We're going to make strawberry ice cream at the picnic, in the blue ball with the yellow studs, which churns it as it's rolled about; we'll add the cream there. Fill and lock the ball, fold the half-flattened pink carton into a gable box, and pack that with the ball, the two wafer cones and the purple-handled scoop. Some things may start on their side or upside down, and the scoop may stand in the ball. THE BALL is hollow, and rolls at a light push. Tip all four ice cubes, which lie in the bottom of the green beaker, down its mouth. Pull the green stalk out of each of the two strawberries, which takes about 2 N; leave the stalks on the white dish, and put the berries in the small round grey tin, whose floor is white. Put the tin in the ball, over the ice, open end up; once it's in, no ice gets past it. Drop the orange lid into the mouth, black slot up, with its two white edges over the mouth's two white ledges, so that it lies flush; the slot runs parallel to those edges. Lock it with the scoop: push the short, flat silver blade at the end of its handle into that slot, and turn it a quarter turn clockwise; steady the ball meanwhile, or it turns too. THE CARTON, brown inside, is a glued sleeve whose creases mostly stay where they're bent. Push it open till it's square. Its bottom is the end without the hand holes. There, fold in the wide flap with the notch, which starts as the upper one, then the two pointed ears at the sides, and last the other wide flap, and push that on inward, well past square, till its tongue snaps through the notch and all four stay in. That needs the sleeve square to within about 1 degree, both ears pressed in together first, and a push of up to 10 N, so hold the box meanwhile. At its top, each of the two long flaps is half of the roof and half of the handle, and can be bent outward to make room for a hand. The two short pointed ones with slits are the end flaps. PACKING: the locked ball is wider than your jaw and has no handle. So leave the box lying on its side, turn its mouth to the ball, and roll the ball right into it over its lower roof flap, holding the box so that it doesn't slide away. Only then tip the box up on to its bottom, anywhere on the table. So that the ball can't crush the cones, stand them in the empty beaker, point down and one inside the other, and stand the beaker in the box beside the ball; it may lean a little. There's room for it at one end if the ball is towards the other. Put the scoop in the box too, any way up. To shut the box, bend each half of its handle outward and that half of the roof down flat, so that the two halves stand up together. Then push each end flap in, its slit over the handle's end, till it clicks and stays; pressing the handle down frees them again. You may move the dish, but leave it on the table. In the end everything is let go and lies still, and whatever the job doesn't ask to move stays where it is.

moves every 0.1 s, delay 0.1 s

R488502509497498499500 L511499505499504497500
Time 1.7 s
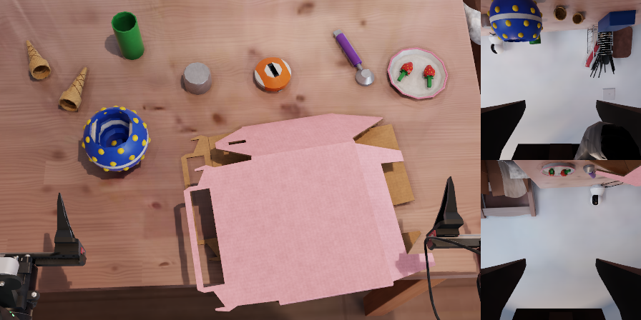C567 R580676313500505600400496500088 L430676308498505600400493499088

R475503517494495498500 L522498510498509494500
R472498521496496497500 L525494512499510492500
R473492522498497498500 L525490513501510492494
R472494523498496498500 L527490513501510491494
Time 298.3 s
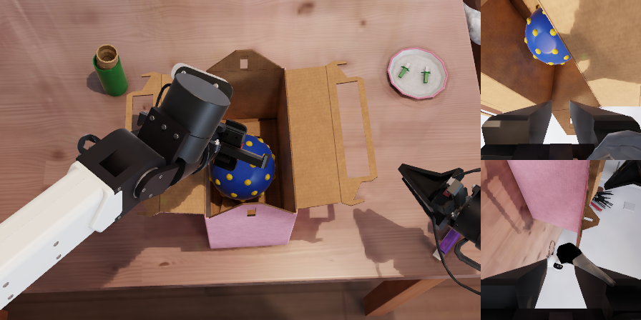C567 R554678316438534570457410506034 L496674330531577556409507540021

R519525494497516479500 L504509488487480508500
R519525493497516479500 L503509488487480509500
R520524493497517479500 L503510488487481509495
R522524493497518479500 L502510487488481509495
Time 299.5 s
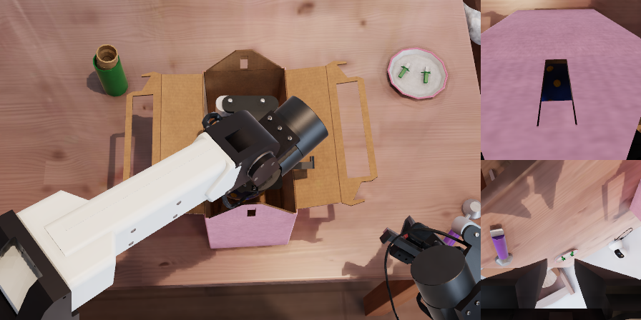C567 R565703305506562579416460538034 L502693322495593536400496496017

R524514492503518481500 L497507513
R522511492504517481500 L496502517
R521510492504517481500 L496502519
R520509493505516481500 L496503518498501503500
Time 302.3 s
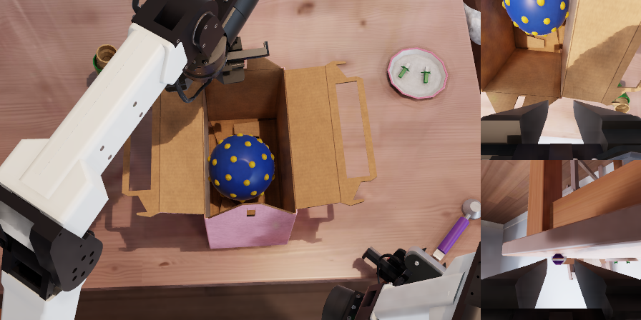C567 R575718297559549564426501568034 L486673351496593536401502484033

R507491503504499495500 L468504516499495497506
R507491503504499495500 L469505516499494497511
R507491503504499495500 L469505516498494496511
R507491503504499496500 L469505515498495496506
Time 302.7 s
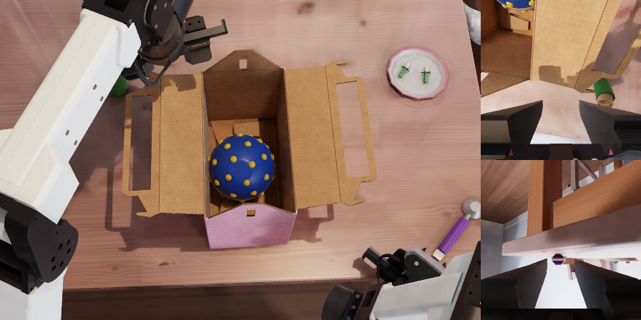C567 R575718297559549564426501568034 L475674357498593536403507476045

R507491503504499495500 L468505516498495496511
R506491504504499496500 L469507516498495497510
R506491504504499496500 L470508516498495497506
R506491503504499495500 L472515516497495497507
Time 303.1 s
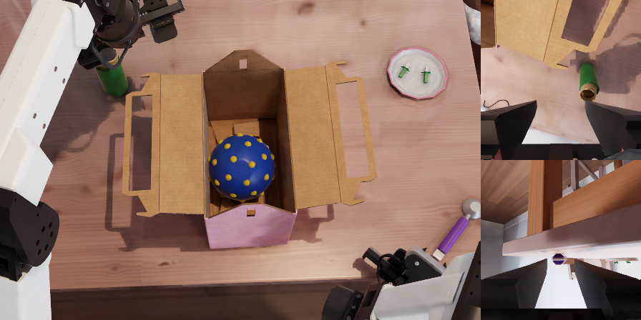C567 R575718297559549564427500568034 L461674364501593536407514467060

R506491503504499495500 L474520516496495497507
R506491503504498495500 L477522514495495498505
R507491503504499495500 L487515507496498499500
R506491503504499495500 L493515504496499499500
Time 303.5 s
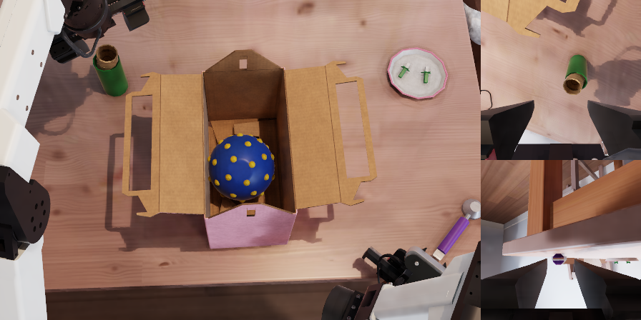C567 R575718297559549564426501568034 L451679371502594534410516459067

R506491504504499496500 L494516504496499499500
R507491503504499495500 L491519504495498500500
R506491503504499495500 L492517503495499500500
R506491503504498495500 L495514502496499500500
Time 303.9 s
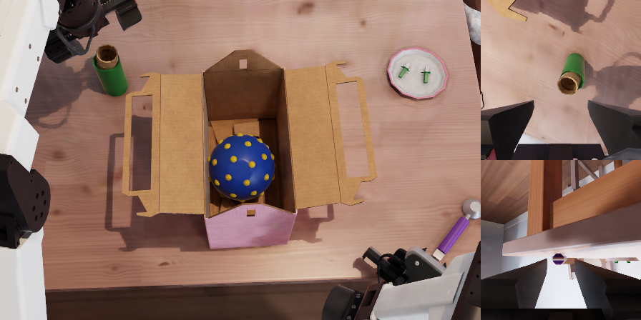C567 R575718297559549564427500568034 L448683373503595532411517457067

R507491503504498495500 L496513501496499500500
R506491503504499496500 L495512500496499500500
R505491504504499496500 L495512500496499500500
R506491504504499496500 L495512500496499500500
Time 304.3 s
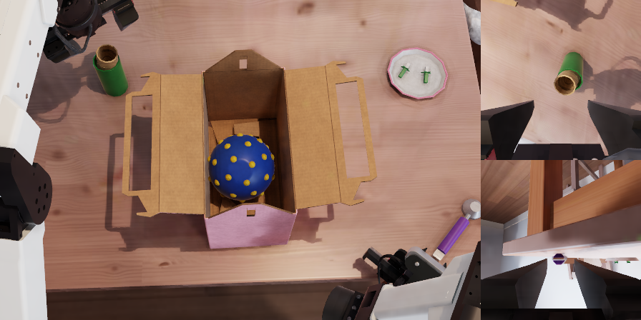C567 R575718297559549564426500568034 L447685375503595530412517455067

R506491503504499495500 L497512499496500500500
R506491503504499496500 L498510498497500500500
R506491503504498495500 L499507497
R507491503504499495500 L500506498
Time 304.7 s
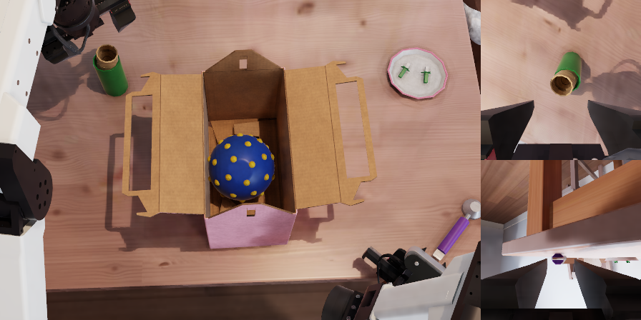C567 R575718297559549564426500568034 L445687375503596529413516454067

R506491504504499495500 L500504498
R506491503504499495500 L500504498
R506491503504499495500 L500504498
R507491503503499495500 L500503498
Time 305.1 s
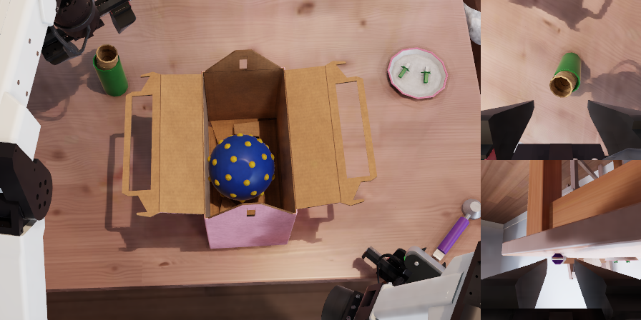C567 R575718297559549564426500568034 L445688375503596528413516454067

R507491503503499495500 L500504498
R507492503504499495500 L500504498
R506492503504498496500 L500504498
R506491503504498496500 L500504498
R505491504504499496500 L500504498
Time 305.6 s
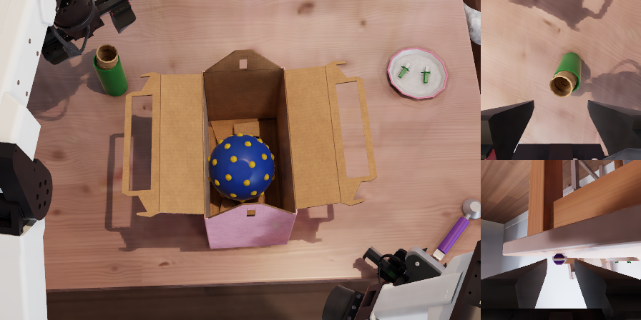C567 R575718297559549564427500568034 L445688375503596529413516454067

R505491503504499495500 L500504498
R506491503503499495500 L500504498
R507491503503499495500 L500504498
R507492503504499495500 L500504498
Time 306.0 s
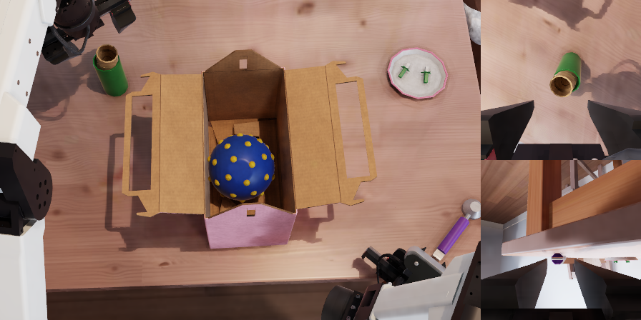C567 R575718297559549564426500568034 L445688375503596529413516454067

R507492503504499495500 L500503498
R506492503504499495500 L500503498
R506491503504498496500 L500504497
R506491503504498496500 L500505497
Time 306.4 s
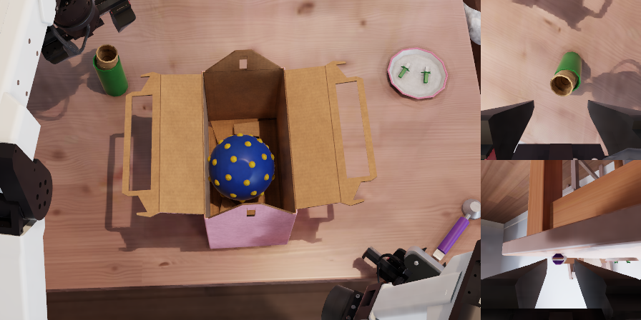C567 R575718297559549564427501568034 L445688375503596529413516454067

R506491503504499496500 L500504498
R505491504504499496500 L500502499
R505491503504499495500 L500502499
R506492503503499495500 L500503498
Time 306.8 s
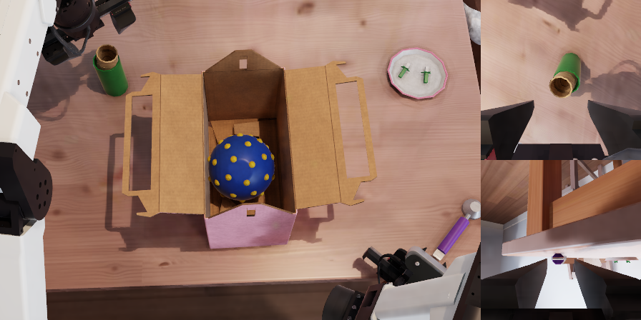C567 R575718297559549564426500568034 L445688375503596528413516454067

R507492503503499495500 L500503498
R507491503504499495500 L500503498
R506491503504499496500 L500502499
R506491503504499496500 L500502499
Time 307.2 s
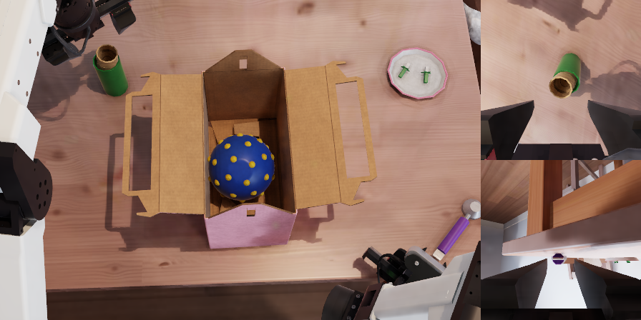C567 R575718297559549564427500568034 L445688375503596528413516454067

R506491503504499495500 L500502498
R506492503504499495500 L500504497
R506492503504498495500 L500504497
R507491503504498496500 L500502498
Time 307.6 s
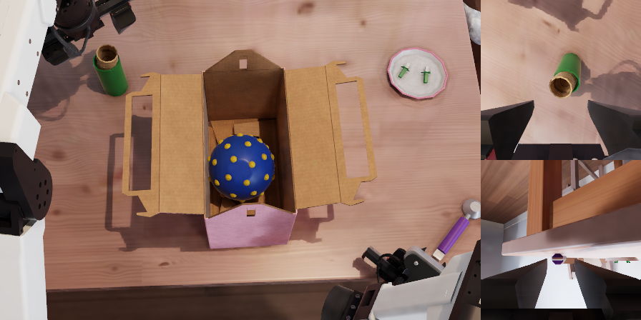C567 R575718297559549564427500568034 L445688375503596528413516454067

R506491503504499496500 L500502499
R505491504504499496500 L500502499
R506491503503499495500 L500502499
R507491503503499495500 L500502498
